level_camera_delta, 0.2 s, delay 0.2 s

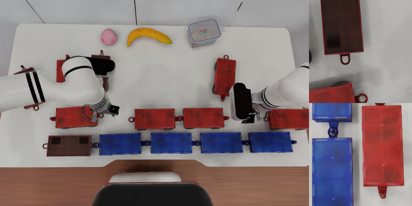R 323 745 163, 0 100 0, -1 0 100, 35. L -134 739 161, 0 100 0, 99 0 -13, 34. Camera 858, 3 97 26, 100 -3 0

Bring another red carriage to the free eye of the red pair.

R500500500500500500501 L465494503500585500501
